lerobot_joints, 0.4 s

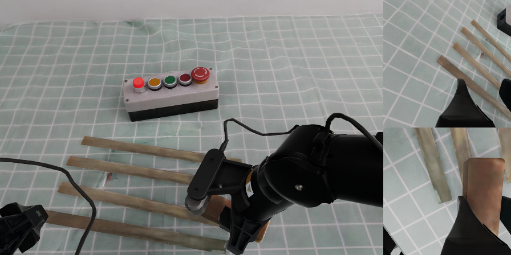R joints 49 94 -53 1 36 -12, 213 -22 52, 14 25 -96, 87 -49 0, 38. L joints -2 35 -18 -7 35 -25, 184 264 117, 65 -6 -76, 35 -86 37, 42. Camera 30 31 517, 60 2 -80, -2 -100 -3
{"right_j1.pos": 48.7, "right_j2.pos": 93.7, "right_j3.pos": -52.7, "right_j4.pos": 1.3, "right_j5.pos": 36.4, "right_j6.pos": -12.0, "right_grip.pos": 38, "left_j1.pos": -2.1, "left_j2.pos": 35.2, "left_j3.pos": -18.2, "left_j4.pos": -6.9, "left_j5.pos": 35.0, "left_j6.pos": -25.2, "left_grip.pos": 42}

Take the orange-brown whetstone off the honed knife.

{"right_j1.pos": 35.9, "right_j2.pos": 85.4, "right_j3.pos": -44.1, "right_j4.pos": 10.4, "right_j5.pos": 35.8, "right_j6.pos": -33.0, "right_grip.pos": 32, "left_j1.pos": -4.3, "left_j2.pos": 50.5, "left_j3.pos": -26.3, "left_j4.pos": -3.2, "left_j5.pos": 41.1, "left_j6.pos": -45.8, "left_grip.pos": 42}
